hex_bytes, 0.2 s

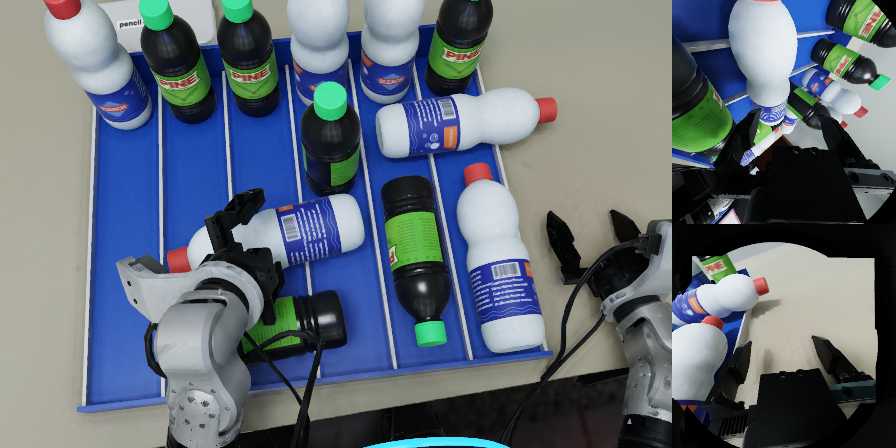R 295 647 257, -19 26 94, 96 25 13, 83. L -70 557 205, 20 63 75, -16 -74 66, 81. Camera 675, 0 93 36, 100 0 0

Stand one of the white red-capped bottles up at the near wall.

8008008008008008000008187598E195B7E378000B
